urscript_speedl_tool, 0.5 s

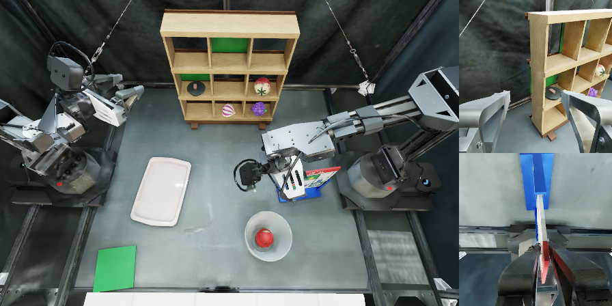R 196 553 218, 48 87 7, -15 0 99, 5. L -241 415 402, 53 18 83, 84 0 -54, 60. Camera 723, 1 89 46, 100 -2 0

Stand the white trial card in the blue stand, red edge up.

speedl(in_tool([0.015, 0.000, 0.030, 0.01, 0.01, 0.01]), a=5) # right
rq_move(255) # right
speedl(in_tool([0.000, 0.000, 0.000, 0.00, 0.00, 0.00]), a=5) # left
rq_move(0) # left
